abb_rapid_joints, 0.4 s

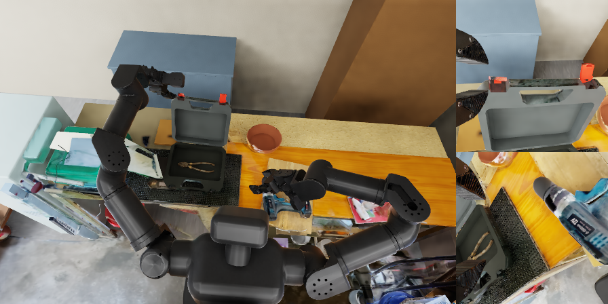R joints -139 -59 130 -138 57 -36 22, 369 -85 198, 37 45 -81, -77 63 0, 78. L joints 53 142 58 -54 35 1 -63, 693 314 381, 51 -22 -83, -85 4 -53, 35. Camera -128 35 1239, 52 2 -85, 7 -100 2
T_ROB_R: MoveAbsJ [-139.0,-59.2,130.0,-137.7,57.5,-35.9,21.9], vmax, fine, tool0;
T_ROB_R: g_MoveTo 78.3;
T_ROB_L: MoveAbsJ [53.1,141.6,57.6,-53.6,35.2,1.4,-63.1], vmax, fine, tool0;
T_ROB_L: g_MoveTo 34.8;

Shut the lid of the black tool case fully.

T_ROB_L: MoveAbsJ [56.3,143.5,58.0,-50.5,35.4,0.0,-61.6], vmax, fine, tool0;
T_ROB_L: g_MoveTo 33.7;
